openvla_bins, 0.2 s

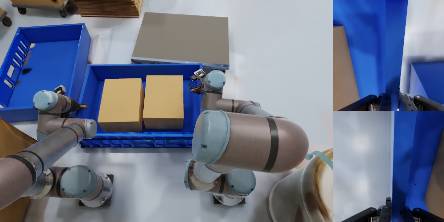R 200 -98 1083, 3 7 100, -100 1 3, 9. L -449 -17 1054, 2 7 100, -100 1 2, 10. Camera 1012, -2 -49 -87

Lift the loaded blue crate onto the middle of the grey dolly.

128 126 125 128 128 128 0 128 126 125 128 128 128 0
